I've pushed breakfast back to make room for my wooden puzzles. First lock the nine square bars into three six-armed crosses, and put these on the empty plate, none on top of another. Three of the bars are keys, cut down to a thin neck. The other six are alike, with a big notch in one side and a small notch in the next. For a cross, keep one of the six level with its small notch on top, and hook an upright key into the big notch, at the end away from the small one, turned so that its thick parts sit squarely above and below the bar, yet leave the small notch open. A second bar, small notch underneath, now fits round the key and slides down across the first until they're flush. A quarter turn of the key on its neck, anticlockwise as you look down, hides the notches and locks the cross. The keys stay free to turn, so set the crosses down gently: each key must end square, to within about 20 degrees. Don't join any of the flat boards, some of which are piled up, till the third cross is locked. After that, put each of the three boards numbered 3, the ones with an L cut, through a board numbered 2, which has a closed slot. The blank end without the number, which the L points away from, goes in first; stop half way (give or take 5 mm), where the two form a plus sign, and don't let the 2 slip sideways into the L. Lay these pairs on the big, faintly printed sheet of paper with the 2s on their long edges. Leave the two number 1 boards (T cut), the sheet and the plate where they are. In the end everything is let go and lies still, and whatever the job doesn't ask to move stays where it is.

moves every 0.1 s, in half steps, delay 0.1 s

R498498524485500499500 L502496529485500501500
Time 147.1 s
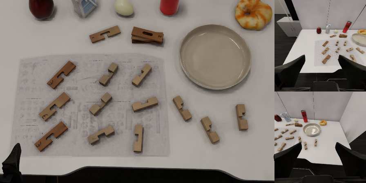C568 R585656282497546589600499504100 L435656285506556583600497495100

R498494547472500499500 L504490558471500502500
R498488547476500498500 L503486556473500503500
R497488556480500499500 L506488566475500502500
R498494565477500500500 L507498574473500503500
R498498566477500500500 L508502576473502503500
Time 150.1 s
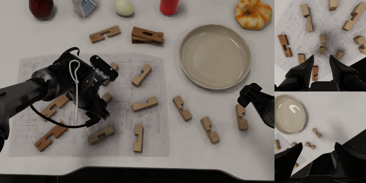C568 R576681307510597522571508430096 L475704320500600501574501432045

R456546507488526508500 L505502496
R447552506487528511500 L505502496
R451548505489524510500 L503502497
R450550503489526510500
R450548503489526510500
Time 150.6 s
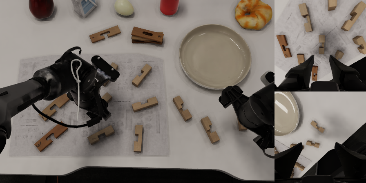C568 R567691306508599511558504418096 L476704320500600500574500432045

R451546505489524510500
R466532506494518508500
R470526504496516506500
R474524505496514506500
R474524505494514506500
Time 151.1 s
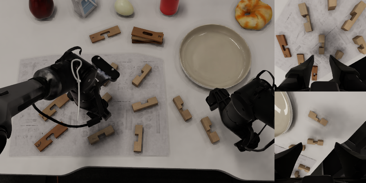C568 R560699306505600504546501411096 L476704320500600500574500432045

R476522504496512506500
R480518503496510506500
R482514504497508503500
R482514504497508503500
R482514504497508503500
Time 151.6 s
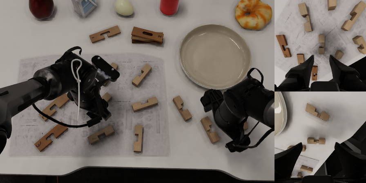C568 R557702306503600500541499409096 L476704320500600500574500432045

R484514503497508503500
R489510504499506503500
R493506505
R495502504
R495502504
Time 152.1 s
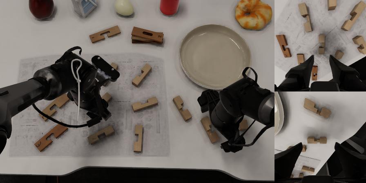C568 R556704306502600499538499408096 L476704320500600500574500432045

R495502504
R497502503
R497500503
hold
hold
hold
